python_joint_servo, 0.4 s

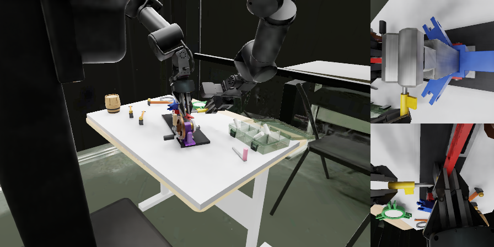R joints 111 -149 -61 -67 26 -31 -5, 382 -49 70, 1 73 -68, 27 66 70, 14. L joints 107 157 63 -104 -142 -38 22, 275 -30 78, -15 -37 -92, 93 -37 0, 10. Camera -279 -695 402, 59 71 -40, 77 -64 0
right.servo_j([1.942, -2.595, -1.066, -1.162, 0.455, -0.549, -0.094])
right.gripper.move(0.014)
left.servo_j([1.867, 2.747, 1.108, -1.812, -2.484, -0.660, 0.378])
left.gripper.move(0.010)

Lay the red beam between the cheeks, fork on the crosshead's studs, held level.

right.gripper.move(0.000)
left.servo_j([1.842, 2.852, 1.115, -1.825, -2.433, -0.872, 0.351])
left.gripper.move(0.000)
